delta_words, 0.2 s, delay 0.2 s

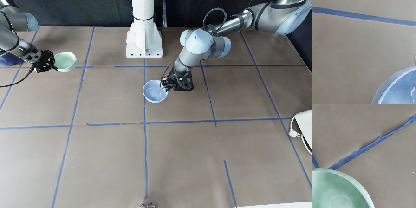R -534 607 484, 12 97 22, -45 25 -86, 3. L 91 597 361, -23 97 -3, -96 -24 -12, 3. Camera 706, 4 91 41, 100 -5 0

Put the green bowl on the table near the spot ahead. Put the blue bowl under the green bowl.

R right 0 tipaway 0 close 3 L left 65 up 17 away 38 cw 5 tipleft 1 close 3
